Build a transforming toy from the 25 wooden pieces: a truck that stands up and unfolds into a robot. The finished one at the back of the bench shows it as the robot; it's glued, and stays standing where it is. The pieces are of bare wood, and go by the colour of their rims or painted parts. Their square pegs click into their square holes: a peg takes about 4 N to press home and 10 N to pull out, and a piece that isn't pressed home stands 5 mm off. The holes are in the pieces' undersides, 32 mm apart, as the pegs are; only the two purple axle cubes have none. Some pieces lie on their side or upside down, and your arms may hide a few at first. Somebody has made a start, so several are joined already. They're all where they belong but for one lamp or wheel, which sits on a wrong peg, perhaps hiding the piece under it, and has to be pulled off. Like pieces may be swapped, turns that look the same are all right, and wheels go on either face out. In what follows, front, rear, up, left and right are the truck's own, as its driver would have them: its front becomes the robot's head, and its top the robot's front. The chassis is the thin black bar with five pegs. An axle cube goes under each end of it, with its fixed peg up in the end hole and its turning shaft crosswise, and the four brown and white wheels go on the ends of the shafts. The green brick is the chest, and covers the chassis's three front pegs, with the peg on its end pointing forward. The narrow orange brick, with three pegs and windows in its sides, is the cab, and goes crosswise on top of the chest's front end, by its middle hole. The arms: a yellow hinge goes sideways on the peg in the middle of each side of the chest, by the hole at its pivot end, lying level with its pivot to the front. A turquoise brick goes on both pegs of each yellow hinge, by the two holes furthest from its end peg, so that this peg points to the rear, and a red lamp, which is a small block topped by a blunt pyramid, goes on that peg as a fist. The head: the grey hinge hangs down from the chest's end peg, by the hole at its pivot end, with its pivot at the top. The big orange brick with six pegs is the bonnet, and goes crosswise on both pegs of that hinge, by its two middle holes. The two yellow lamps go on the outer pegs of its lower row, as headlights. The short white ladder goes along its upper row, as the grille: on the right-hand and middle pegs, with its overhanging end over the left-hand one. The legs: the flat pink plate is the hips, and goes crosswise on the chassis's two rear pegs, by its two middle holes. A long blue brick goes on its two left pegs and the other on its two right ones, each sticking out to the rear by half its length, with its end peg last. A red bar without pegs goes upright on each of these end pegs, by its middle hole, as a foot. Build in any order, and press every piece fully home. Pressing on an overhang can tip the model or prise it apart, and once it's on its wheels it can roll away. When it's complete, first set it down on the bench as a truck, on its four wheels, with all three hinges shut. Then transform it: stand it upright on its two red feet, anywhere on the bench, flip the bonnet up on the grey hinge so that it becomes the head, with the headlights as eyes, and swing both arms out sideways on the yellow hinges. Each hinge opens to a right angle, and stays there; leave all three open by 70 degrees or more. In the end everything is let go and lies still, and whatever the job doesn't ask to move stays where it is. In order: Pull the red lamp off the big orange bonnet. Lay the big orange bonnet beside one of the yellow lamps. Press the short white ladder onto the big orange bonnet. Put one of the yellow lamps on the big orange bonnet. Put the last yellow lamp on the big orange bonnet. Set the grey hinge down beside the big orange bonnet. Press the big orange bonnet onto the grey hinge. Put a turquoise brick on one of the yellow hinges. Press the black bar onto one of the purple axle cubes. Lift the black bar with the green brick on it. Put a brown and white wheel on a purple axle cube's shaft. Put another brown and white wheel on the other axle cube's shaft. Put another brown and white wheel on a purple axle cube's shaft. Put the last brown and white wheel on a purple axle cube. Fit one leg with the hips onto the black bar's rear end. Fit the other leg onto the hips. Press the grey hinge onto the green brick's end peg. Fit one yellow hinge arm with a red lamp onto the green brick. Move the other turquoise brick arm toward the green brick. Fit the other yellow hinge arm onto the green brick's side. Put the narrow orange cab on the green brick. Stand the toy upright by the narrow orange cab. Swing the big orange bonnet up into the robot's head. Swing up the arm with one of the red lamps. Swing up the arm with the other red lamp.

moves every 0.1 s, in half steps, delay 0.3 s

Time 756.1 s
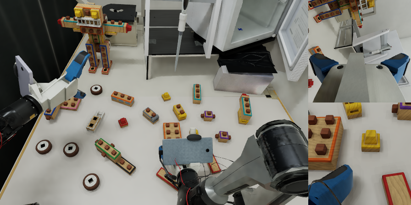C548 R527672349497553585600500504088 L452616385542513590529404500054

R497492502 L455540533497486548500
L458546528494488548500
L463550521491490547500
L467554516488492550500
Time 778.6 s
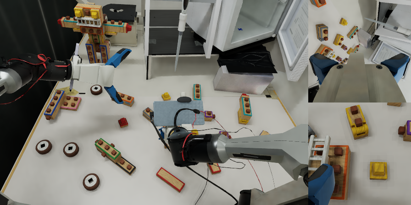C548 R522661360501571571600496503029 L487624387580544541516419556047

R495506497
R498506497
R498506497
R498506497
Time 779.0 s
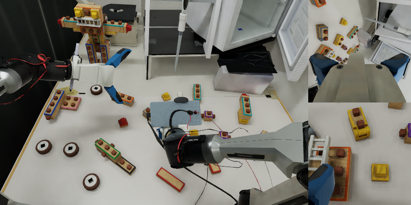C548 R521661361502569572600494503029 L487624387580544541516419556047

R498506497
R499506496
R499504496
R500504497
R500504497
R500504497
R499504496
R498504497
R500504497
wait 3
R499508498499500498490
R499514496
R499520496498500497490
R499524496
R501522494
R502518496
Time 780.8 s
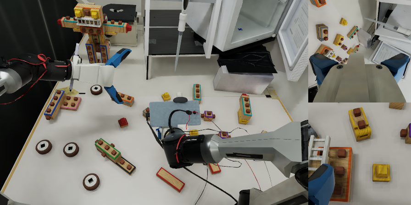C548 R520661361502569572600494502028 L487624387580544540516419556047

R503518495
R503518495
R503516495
R503516495
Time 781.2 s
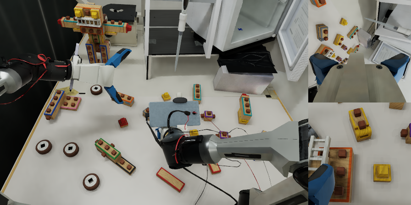C548 R520661361503569572600494502028 L487624387580544540516419556047

R503516495
R503516495
R503516495
R503516495
R503518495
R503518495
R503516495
R503506495
R503496495
R502500493496498495490
R501502494
R502502496
R503502498
R503502498
R503502498
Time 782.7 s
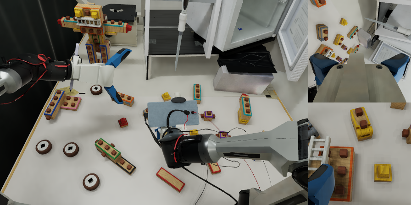C548 R520661361503570572600493503028 L487624387580544540516419556047

R503502498
R503502498
R503502498
R503502498
R504502499
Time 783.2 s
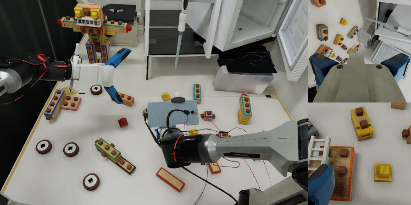C548 R519661361503570571600492504028 L487624387580544540516419556047

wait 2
R503506500502500499490
R504512502504500499490
R506518501
R506524501506500498490
R503524500
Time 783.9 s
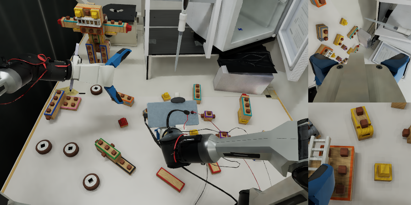C548 R519661360503570571600493504028 L487624387580544540516419556047

R503520500
R503518500
R503518500
R502518499
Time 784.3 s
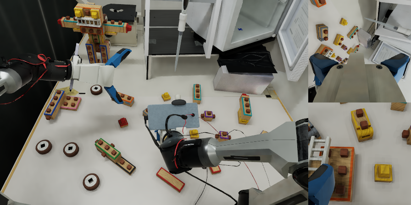C548 R519661360502567574600493503028 L487624387580544540516419556047

R502518499
R500518500
R502518499
R502518499
R502518499
R500518500
R502518499
R502518499
R502518499
R500508500
R500498500
hold
R500504500
R501504502
R501504502
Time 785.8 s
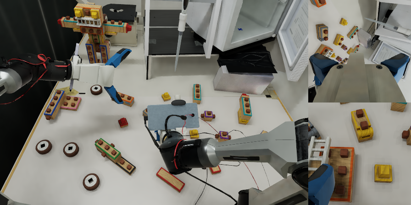C548 R519661360502567574600492504028 L487624387580544540516419556047

R501504502
R503504500
R503504500
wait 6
R504514502503500500490
R510524503506502501490
R510526503
R507518502
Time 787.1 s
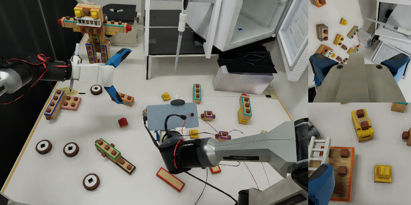C548 R519661360502567574600492504028 L487624387580544540516419556047

R506518501
R504518499
R503518500
R501518502
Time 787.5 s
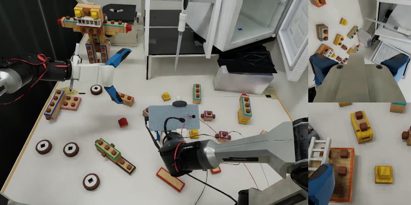C548 R519661361502565576600495502028 L487624387580544540516419556047

R501518502
R501520502
R501520502
R503520500
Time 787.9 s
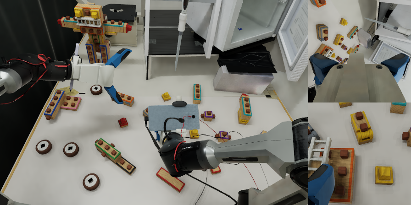C548 R519661361502565576600495502028 L487624387580544540516419556047

R506518498
R508518497
R509518495
R511518494
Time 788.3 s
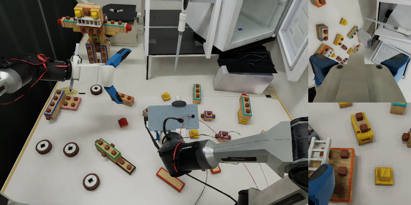C548 R519661361502564577600494502028 L487624387580544540516419556047

R509518493
R511520491
R511520491
R513520490
R514520489
R513520490
R511520491
R509520493
R508520494
R508520494
R506520495
R508520497
R506520495
R508520497
R509520495
R509520495
R509520495
R509520495
R509520495
R508520497
R508520497
R506520495
R509520495
R509518495
R506510495
R506500495
R509504495496498495490
R509506495
R509504495
R506504495
R506504495
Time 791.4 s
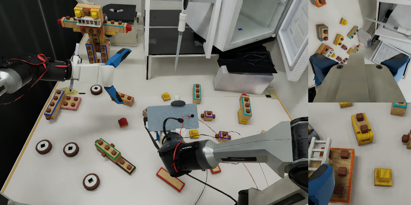C548 R519661361502564576600492504028 L487624387580544540516419556047

R508504497
R506504495
R506504495
R506504495
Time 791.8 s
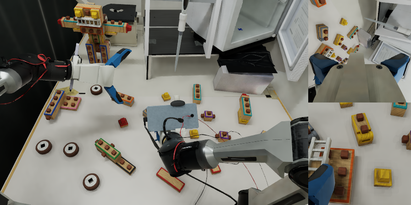C548 R519661361502565576600491504028 L487624387580544540516419556047

R506504495
R506504495
R506504495
R506504495
R513516500501504502490
R518524504502504503490
R518526504502504503490
R515524503
R514522499
R515522496
R513522494
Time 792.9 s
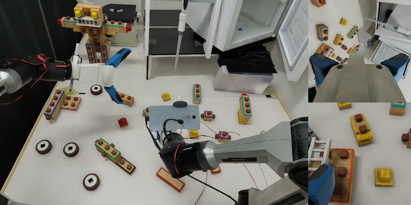C548 R520661362502563578600496501029 L487624387580544540516419556047

R514522492
R515524490
R517524489496498495490
R517524489496498495490
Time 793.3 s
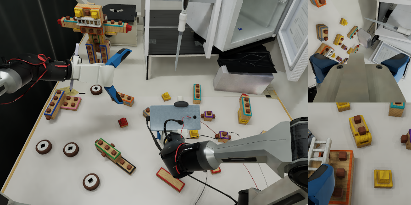C548 R520661363502562578600496501029 L487624387580544540516419556047

R515524490496500495490
R514524492495498494490
R512524493495498494490
R511524494495498494490
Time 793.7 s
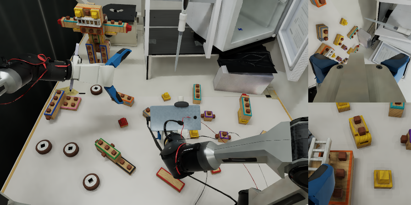C548 R520661363501562579600496501029 L487624387580544540516419556047

R509524495495498494490
R508524497495498494490
R506522498496498495490
R504520499496498495490
R503520498496498495490
R503522498496498495490
R505522496496498495490
R506522495495498497490
R508522494495498497490
R508522494495498497490
R509522493496498495490
R510522490496498495490
R508520491495498497490
R507520492495498497490
R507522492495498497490
R508524491496498495490
R508524491496498495490
R508522491495498497490
R507522492495498497490
R507522492495498497490
R508524491495498494490
R508524491496498495490
R508522491495498497490
R507522492495498497490
R507522492496498495490
R507512492495498494490
R505502491495498497490
R507504492495498494490
R508510491495498494490
R508510491
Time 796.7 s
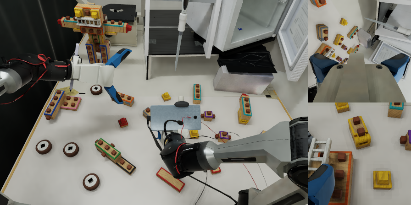C548 R520661363502562579600496501029 L487624387580544540516419556047

R508510494
R508510494
R508510494
R508510494
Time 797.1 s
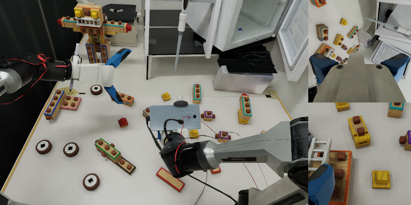C548 R520661363502562578600494502029 L487624387580544540516419556047

R508510494
R508510494
R508510494
R508510494
R508510494
R508510494
R508508494
R508508494
R504504492501500494490
R498500491505500491490
R501496492505502491490
R506492495503502495490
R503494498
R498484504
